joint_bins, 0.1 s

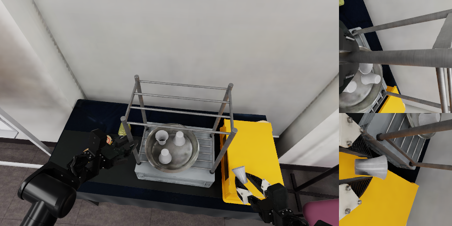R joints -28 -83 84 -117 -64 -4 -22, 445 -287 190, 72 23 -65, 38 -92 10, 44. L joints 13 33 0 -126 25 45 -17, 493 192 349, 74 -47 -47, -53 -85 0, 18. Camera 152 3 1051, 57 7 -82, 12 -99 0

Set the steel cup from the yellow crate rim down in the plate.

129 127 129 128 135 124 128 0 128 128 128 128 128 128 128 0
